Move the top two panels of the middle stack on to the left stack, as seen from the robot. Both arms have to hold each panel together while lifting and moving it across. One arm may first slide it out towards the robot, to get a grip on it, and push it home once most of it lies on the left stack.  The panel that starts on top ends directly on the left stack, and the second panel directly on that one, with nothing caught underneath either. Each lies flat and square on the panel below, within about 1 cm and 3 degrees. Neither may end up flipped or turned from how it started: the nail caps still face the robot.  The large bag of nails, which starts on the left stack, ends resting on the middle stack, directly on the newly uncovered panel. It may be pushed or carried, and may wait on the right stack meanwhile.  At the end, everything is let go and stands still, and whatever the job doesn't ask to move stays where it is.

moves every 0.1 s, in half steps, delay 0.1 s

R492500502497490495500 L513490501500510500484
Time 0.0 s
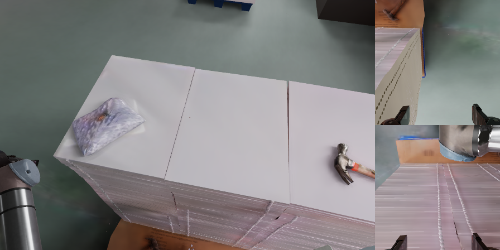C556 R591694267512587548402502521088 L357699346510588546402501520088

R486502501492482492500 L527482499500522500484
R469502508484460477500 L560458499501548498484
R455502511477442467500 L591436500503572497490
R443500520476426454500 L620418501509592494493
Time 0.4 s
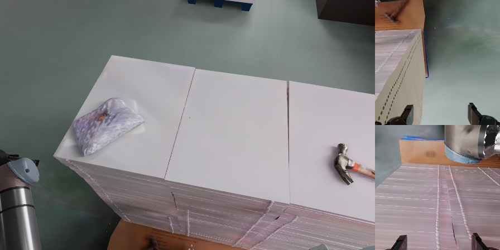C556 R590695267512588546401506513088 L360697346514588545404501529075

R437498528474416445500 L639404504512606491500
R431496536478412437500 L656400514519614485500
R428494543483412432500 L665400524524616480500
R426492550490418428500 L670404538528610470500
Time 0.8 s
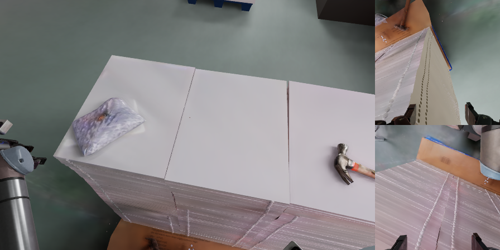C556 R582695270516590540406527479088 L375686347535586538424502565072

R422488557498422428500 L671410550530602464500
R415486563509430428500 L646426548526582463500
R409484566517434428500 L621440546522562464500
R399482567526442432500 L583460533514540474500
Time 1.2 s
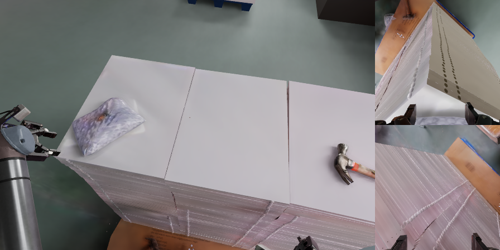C556 R573694276529584545430551449088 L395676352560575527459501591072

R391480569535448433500 L550476520508524483500
R382478563543458440500 L528486512504512491500
R374478558550466446500 L514492507503506495500
R387480543547474459500 L507496502
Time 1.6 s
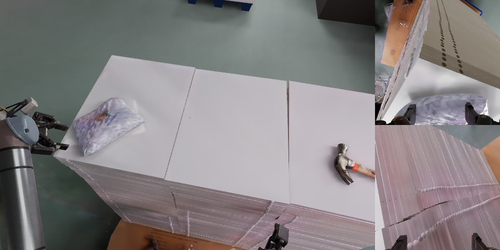C556 R561692284539568562460573444088 L403672355569569521471500596072

R400484529542482471500 L504498501
R429490514531488482500
R456494505518494491500
R476498502509496496500
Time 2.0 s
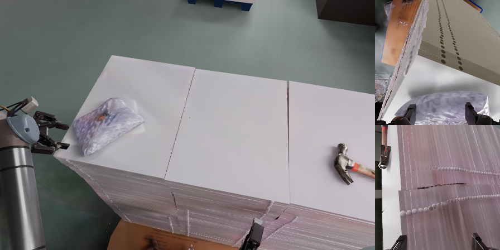C556 R550690289541551575476586455088 L403672355570568521472499596072

R488500501
R494500501
hold
hold
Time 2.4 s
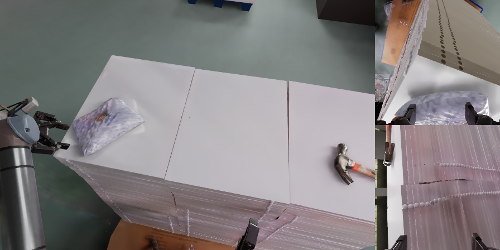C556 R547690289541547578478588458088 L404672355570568521472499596072

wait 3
L500508500
L501516498
L507532496
L512544497
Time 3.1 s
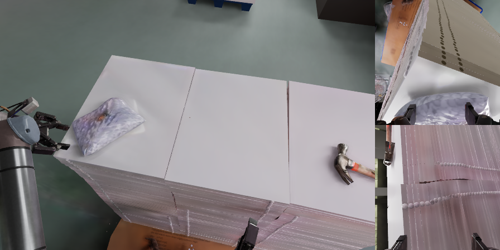C556 R547690289540547578478588458088 L404673355570568521472499596072

L525544510500502500500
L538538521500506500500
L557526545500510500500
L572516564500514500500
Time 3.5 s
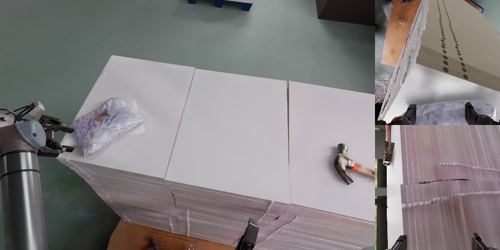C556 R547690289541548578478588458088 L406677356570568521472499596072

L586512581498520500500
L598508593498522500500
L608506594498526500500
L616504592500528500500
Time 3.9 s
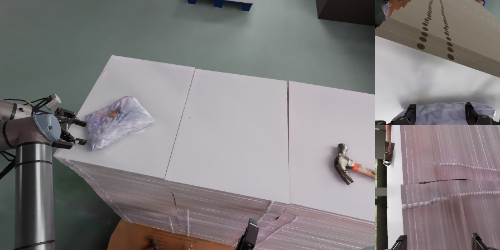C556 R547690289541548578478588458088 L415679364571568516479499598072

L623504587500530500500
L629502579500532500500
L634502572500534500500
L636502567500534500500
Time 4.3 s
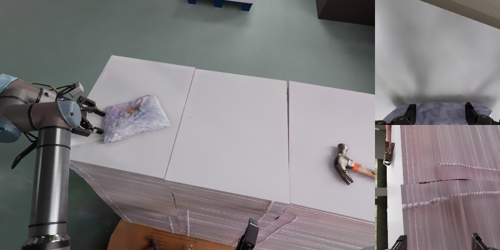C556 R547690289540547578478588458088 L430679375573568507491499600072

L641504559498534500500
L644504555498532500500
L646504548498532500500
L647504541500530498500
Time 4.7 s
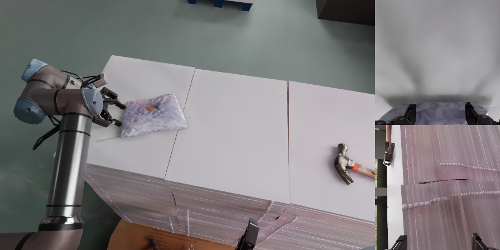C556 R547690289541547578478588458088 L446679382573569497505499600072

L649504535500530498500
L650504530500528498500
L652504523500526500500
L653504519500524500500
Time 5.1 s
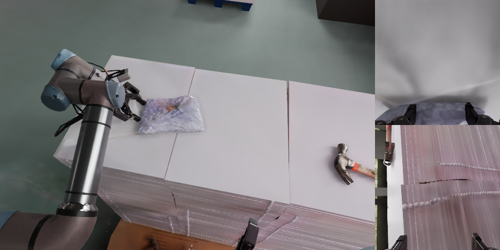C556 R547690289541547578478588458088 L461679386572568489516499599072

L654502513500520500500
L653504509498518500500
L653504503498516500500
L654506498498514500500
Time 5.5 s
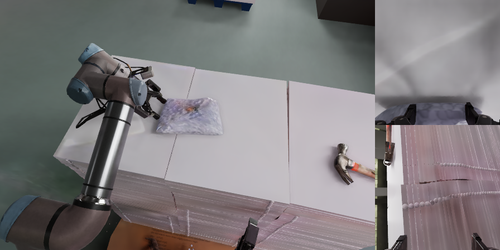C556 R547690289541547578478588458088 L481679389571568482526499597072

L653506494500512500500
L654508490500510500500
L654508488500508500500
L653506486
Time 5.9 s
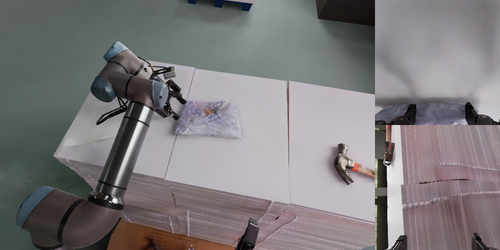C556 R547690289541547578478588458088 L500679388570568478531499595072

L650506483
L646504482
L622502484
L601502485500500498500
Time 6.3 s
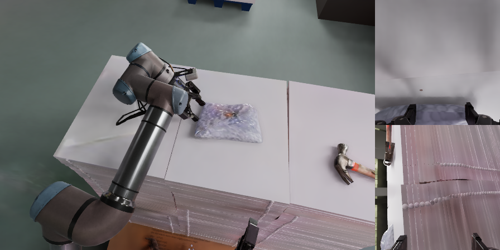C556 R547690289541547578478588458088 L517680386569569477532499595072

L567502489
L544502493
L524504496
L514504499
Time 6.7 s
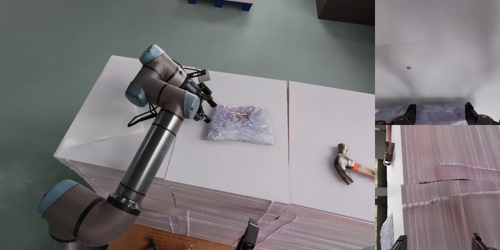C556 R547690289541547578478588458088 L526680385570568477532499595072

L508502498
L506502499
L504502499
hold
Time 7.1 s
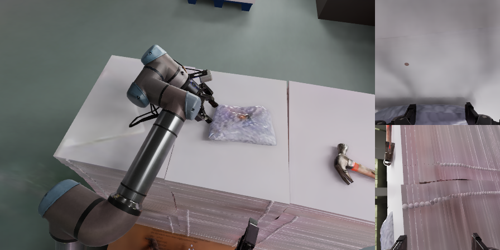C556 R547690289541547578478588458088 L528680385570568477532499595072

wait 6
L498500490500502500500
L497500478
L497500457500498500500
L501498440500490500500
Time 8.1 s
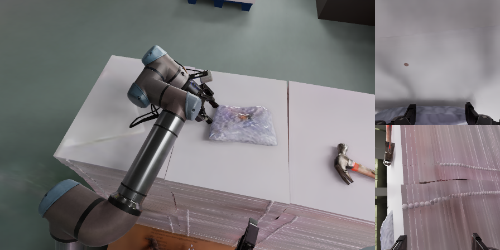C556 R547690289540547578478588458088 L528680384570568476532499595072

L511496429500474500500
L522496422500458500500
L543494425500448498500
L562494427501442496500
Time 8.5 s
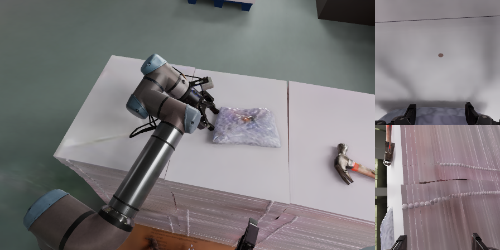C556 R547690289540547578478588458088 L529681376571568482524500597072

L586492441501448496500
L604490453500456494500
L618490470500468494500
L628488482500476494500
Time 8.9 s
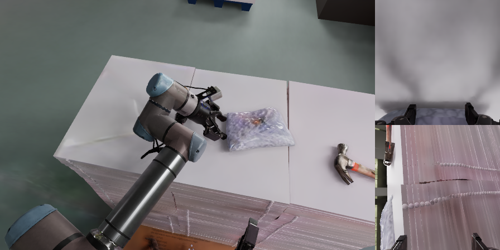C556 R547690289540547578478588458088 L537681370574568497505500600072

L632488493500484494500
L637492503500490494500
L638492508500494494500
L639492512500496494500
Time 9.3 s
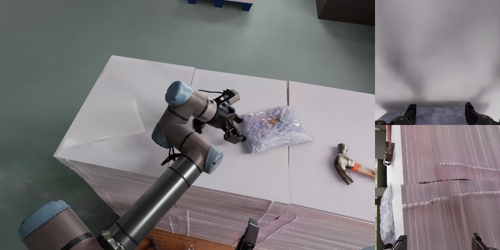C556 R547690289540547578478588458088 L555680368575566504495500600072

L638492515500496494500
L638492517501498496500
L639494519501498496500
L639494519501498496500
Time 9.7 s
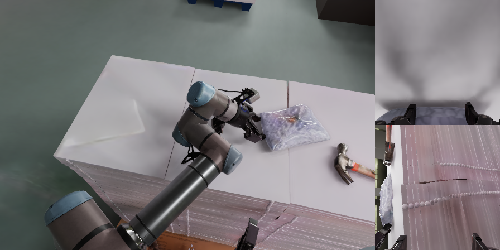C556 R547690289540547578478588458088 L571679369577564505494500600072

L639496519
L639496519501498496500
L635498520
L631500521
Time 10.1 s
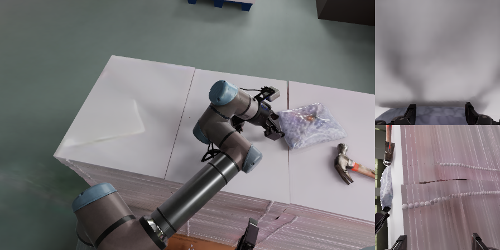C556 R547690289540547578478588458088 L588679372578563505493500600072

L608502518
L588502513
L556502511
L534500506
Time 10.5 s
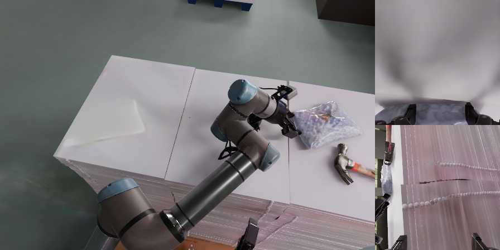C556 R547690289540547578478588458088 L602679374578562506493500600072

L517500504
L509500502
hold
hold
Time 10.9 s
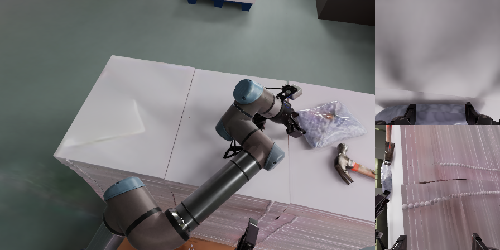C556 R547690289540547578478588458088 L605680374578562506493500600072

hold
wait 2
L487494497
L476488494
L435474473503508505460
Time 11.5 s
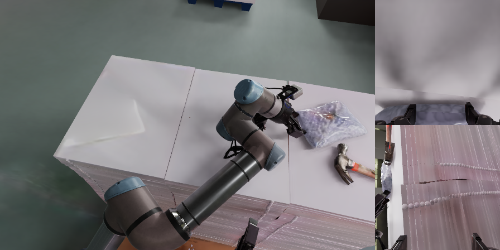C556 R547690289540547578478588458088 L605680374578562506493500600072

L398460456507516511460
L346452419510536524460
L307450388513554536490
L272454357508572541460
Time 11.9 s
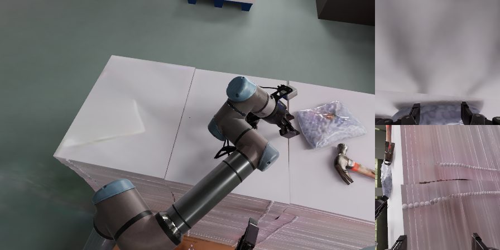C556 R547690289540547578478588458088 L595676369575566502499497600054

L250460334504584540460
L236470319488588534468
L229478310474590527469
L228486306451576517476
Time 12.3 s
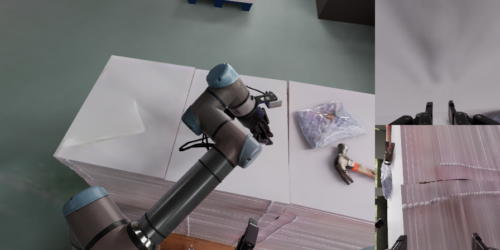C556 R547690289540547578478588458088 L567672351559578481532498595018

L228490305428564510489
R494496510 L238482310404536504500
R488490519498496500500 L248472318387510502500
R472478546495488503500 L276452340376476498500
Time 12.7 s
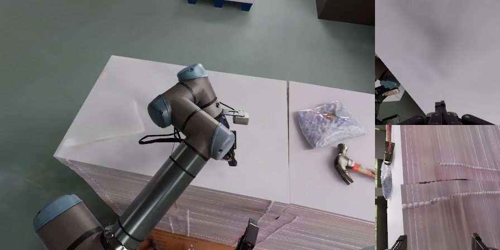C556 R547690289541548578478588458088 L534672328544572446556525579000

R459466568493482504500 L299436359372450499500
R449462591489476507500 L329426386379424493500
R440462606485472508500 L349422408386406491500
R436478615481468507500 L370432434403388483500
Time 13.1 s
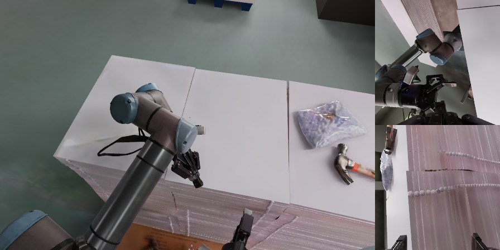C556 R543687296535550579480586454088 L508666310554537424545563563000

R436494621477468508500 L381446454418376479500
R442516612477470506500 L389470478433366473514
R451532601477474506500 L394492498445360471505
R466538577481482505500 L395528524448358472540
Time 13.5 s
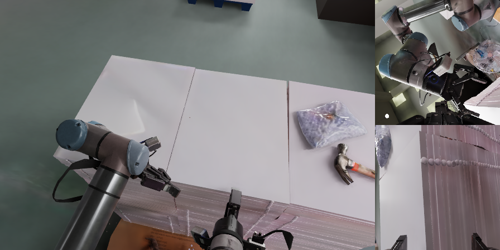C556 R535686310523558578484581444088 L494658303588507452522583552000

R477540555486488503500 L394560545446358474540
R488532534490492502500 L394608564436368483535
R495526520496496501500 L393646576425378490536
R497518511 L406654569429402497528
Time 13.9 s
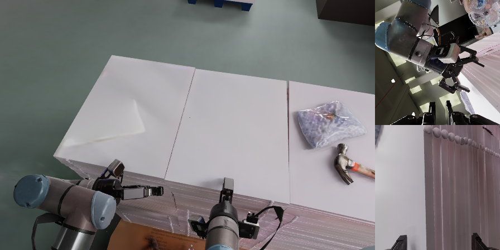C556 R532690317517564575486577438088 L484660306600492502506591542017

R500512506 L420648557436424502513
R499510502 L445610536455450503500
R500506502 L464572521472470503500
L480540509486484501500
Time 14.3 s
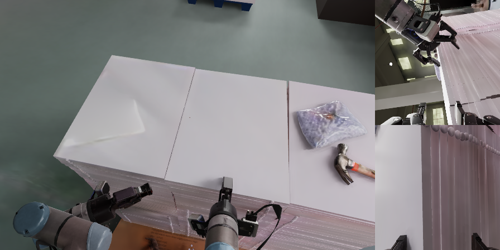C556 R531692318517564575487577437088 L473679314590498543496599512045

L489520505494492500500
L494508501
L498504500
hold
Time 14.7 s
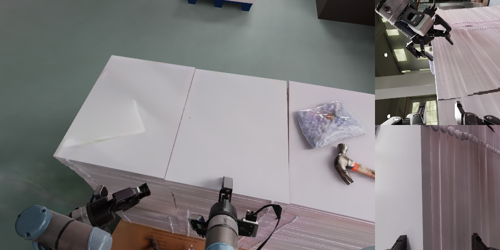C556 R531692318517564575487577438088 L472683315588500548495600507045

hold
hold
hold
hold
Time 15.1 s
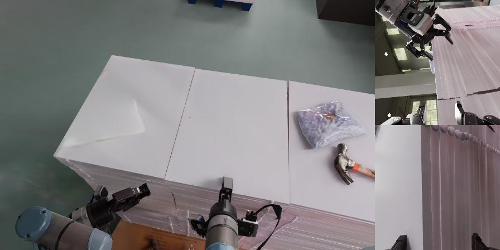C556 R531692318517564575487577438088 L472683315588500548496600508045

hold
R500504498
R500504498
R499504496
R499506494
R498506492
R497506488
R497506486
R497506486
R497506486
R497506486
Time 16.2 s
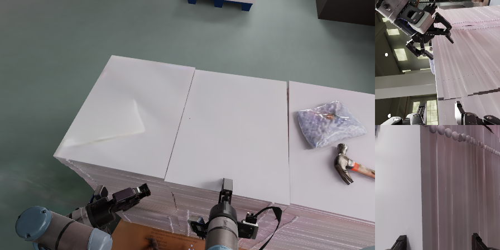C556 R531692317517563576487577438088 L472683315588500548496600508045

R497506486
R496506484
R496506484
R496504484
